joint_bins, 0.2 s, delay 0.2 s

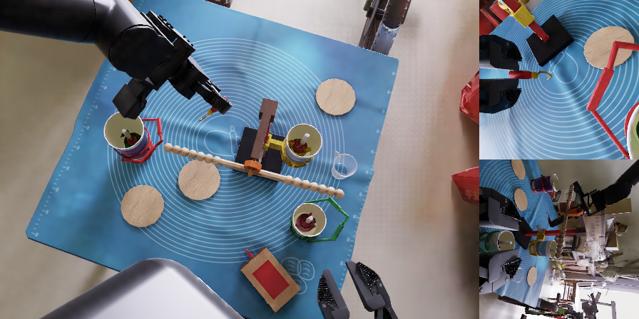R joints 15 -67 56 -108 -23 -38 -15, 254 -133 192, 69 69 -21, 71 -71 0, 31. L joints 84 141 39 -81 -66 -19 8, 482 206 103, 20 -41 -89, 48 83 -27, 13. Camera 165 10 941, 25 12 -96, 43 -90 0

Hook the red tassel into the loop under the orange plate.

128 128 128 128 128 128 128 93 130 120 135 128 169 119 111 0
